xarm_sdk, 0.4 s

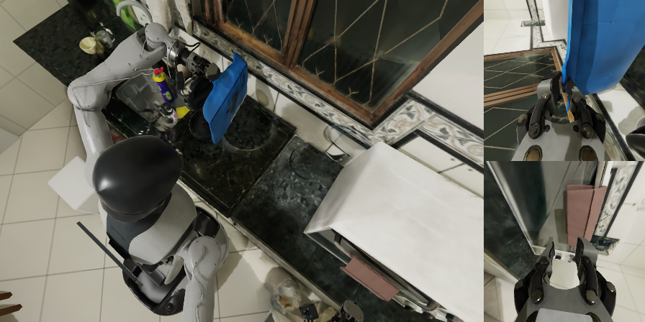R 189 -701 310, 96 4 -26, 26 1 96, 39. L 522 129 434, 19 -94 -28, -5 27 -96, 9. Camera 120 -318 1149, 26 21 -94, 62 -78 0
right.set_servo_cartesian([188.6, -700.7, 309.6, 105.3, 0.0, 92.1])
right.set_gripper_position(276)
left.set_servo_cartesian([522.1, 128.5, 434.0, -106.0, 0.3, -168.7])
left.set_gripper_position(60)

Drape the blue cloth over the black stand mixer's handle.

right.set_servo_cartesian([188.7, -700.6, 309.5, 105.2, 0.0, 92.1])
right.set_gripper_position(285)
left.set_servo_cartesian([538.9, 163.0, 437.2, -106.4, 0.3, -167.8])
left.set_gripper_position(0)
